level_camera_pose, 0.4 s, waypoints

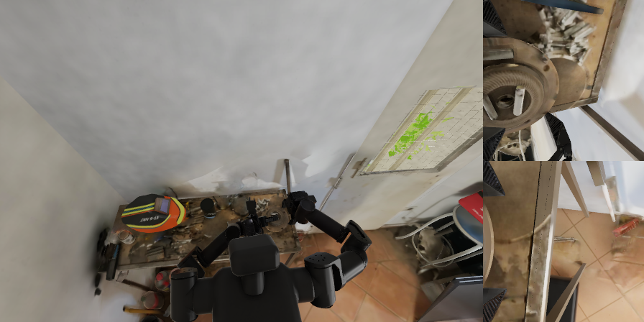R 252 1221 525, -14 99 -4, 21 -1 -98, 103. L 145 1185 506, 52 70 49, 83 -55 -9, 103. Camera 1250, -2 78 63, 100 3 0
R563805381486599496521499402103 L536796376552570549583445491103

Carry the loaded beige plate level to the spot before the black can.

R555802378482598495525500403103 L538789373556567548580441489103
